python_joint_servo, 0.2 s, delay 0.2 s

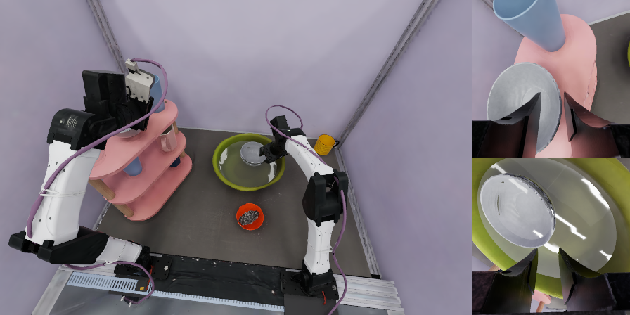R joints 18 121 111 -55 1 74, 471 -128 132, 39 11 -91, -75 -53 -39, 28. L joints -11 82 118 -62 -17 16, 355 299 434, 89 12 -44, -5 -93 -36, 29. Camera -87 -35 827, 62 4 -79, 9 -100 2
right.servo_j([0.307, 2.107, 1.931, -0.959, 0.023, 1.289])
right.gripper.move(0.028)
left.servo_j([-0.197, 1.439, 2.060, -1.090, -0.295, 0.278])
left.gripper.move(0.029)

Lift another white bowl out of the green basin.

right.servo_j([0.302, 2.115, 1.835, -0.839, 0.030, 1.289])
right.gripper.move(0.029)
left.servo_j([-0.240, 1.526, 2.311, -1.283, -0.317, 0.262])
left.gripper.move(0.030)
